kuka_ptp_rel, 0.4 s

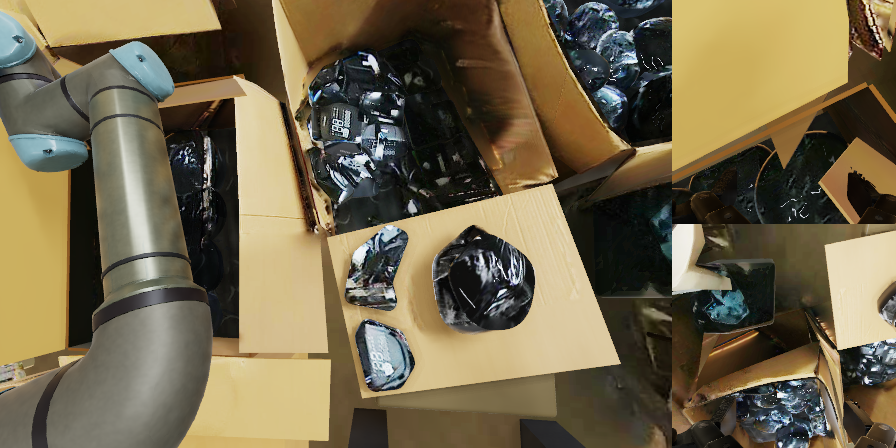R joints 44 -126 111 -96 -70 -40, 378 -285 610, 48 1 -88, 2 100 2, 87. L joints 114 -28 42 -113 -64 139, 710 814 247, -5 46 -89, 92 -32 -21, 88. Camera 454 196 847, 12 12 -99, 1 -99 -12

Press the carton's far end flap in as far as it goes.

L: PTP_REL {A1 0.00, A2 -0.03, A3 0.22, A4 -0.15, A5 0.01, A6 -0.04}
